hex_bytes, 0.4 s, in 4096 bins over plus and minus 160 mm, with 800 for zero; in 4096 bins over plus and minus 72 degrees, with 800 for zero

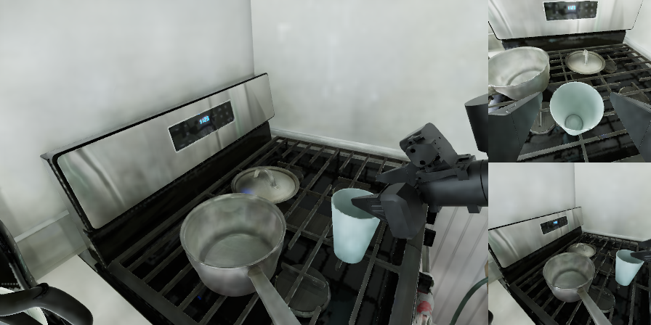R 193 264 352, -61 47 64, 73 1 69, 86. Camera 496, -4 49 87, 100 7 0

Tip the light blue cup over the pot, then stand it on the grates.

6F880C6A4804814803014
